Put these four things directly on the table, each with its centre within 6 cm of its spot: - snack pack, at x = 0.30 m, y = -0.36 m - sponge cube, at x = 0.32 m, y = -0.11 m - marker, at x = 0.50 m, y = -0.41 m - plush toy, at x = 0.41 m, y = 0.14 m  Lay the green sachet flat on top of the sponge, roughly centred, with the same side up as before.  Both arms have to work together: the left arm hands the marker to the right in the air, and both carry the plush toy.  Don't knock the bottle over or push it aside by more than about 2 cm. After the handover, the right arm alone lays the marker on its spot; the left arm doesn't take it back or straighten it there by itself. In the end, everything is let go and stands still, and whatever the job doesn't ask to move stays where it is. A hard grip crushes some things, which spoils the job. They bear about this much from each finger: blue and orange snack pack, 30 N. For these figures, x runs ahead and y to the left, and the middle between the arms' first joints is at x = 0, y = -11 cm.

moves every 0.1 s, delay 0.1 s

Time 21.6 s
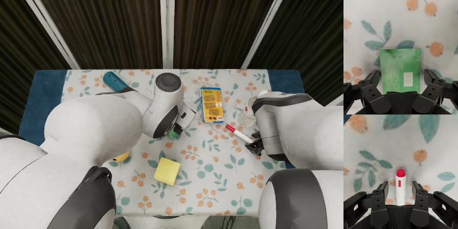C566 R577716323473594520440500420042e554566253 L499719338499600499440499420077e458578262

L501502501500500500460
L500503501500500500460
L499503499500500500460
L499504499500500500460
L499504499500500500460
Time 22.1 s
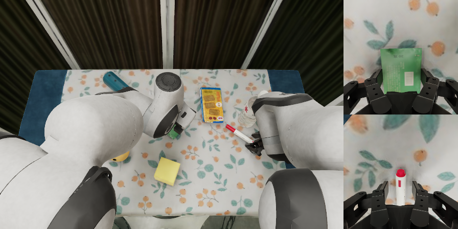C566 R577716323473594520440500420042e554566253 L499719338500600500440500420064e458578262

L499504499499500500460
L499504499
L499504499
L499504499
L499504499
L499495499
L499485499
L499466493500499500490
L500454487500498500490
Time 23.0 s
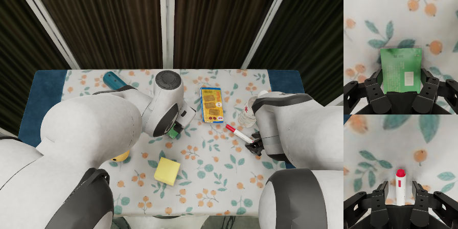C566 R577716323473594520440500420042e554566253 L499715338500600500440500420064e457576259

L499457468500495500490
L499466456500493500490
L499478445500491500490
L499482443500490499490
L499487443500490499490
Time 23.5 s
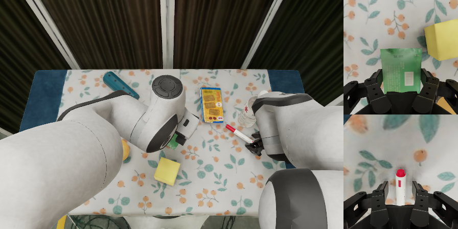C566 R577716323473594520440500420042e554566253 L498697319499600500450499413064e451562241

L499489442500490499490
L500493450501491500490
L500497457501493500490
L500506477500496499490
L500511491
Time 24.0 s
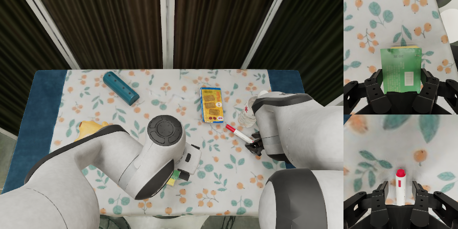C566 R577716323473594520440500420042e554566253 L498693294499600500464500407064e444555223

L501508501
L501504501
hold
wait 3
R500491500 L500505500
R500483500 L500510500
